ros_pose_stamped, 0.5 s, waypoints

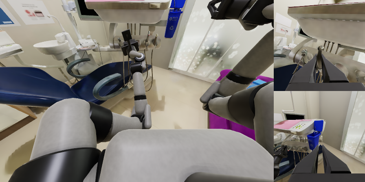R 533 -249 1040, 97 25 8, 25 -97 0, 11. L 653 119 892, 88 29 38, 20 -94 26, 12. Base. Camera 65 59 1017, 70 -1 -72, -1 -100 0
right_pose: {position: {x: 0.5327, y: -0.2494, z: 1.0396}, orientation: {x: -0.673, y: -0.084, z: -0.729, w: 0.092}}
right_gripper: {position: 0.0110}
left_pose: {position: {x: 0.6534, y: 0.1194, z: 0.8919}, orientation: {x: -0.531, y: -0.167, z: -0.831, w: 0.015}}
left_gripper: {position: 0.0124}
base: {forward: 0.0000, left: 0.0000, turn_left: 0.000}

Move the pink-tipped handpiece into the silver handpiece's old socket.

right_pose: {position: {x: 0.5328, y: -0.2493, z: 1.0397}, orientation: {x: -0.673, y: -0.084, z: -0.729, w: 0.092}}
right_gripper: {position: 0.0121}
left_pose: {position: {x: 0.6534, y: 0.1226, z: 0.8899}, orientation: {x: -0.533, y: -0.173, z: -0.828, w: 0.019}}
left_gripper: {position: 0.0281}
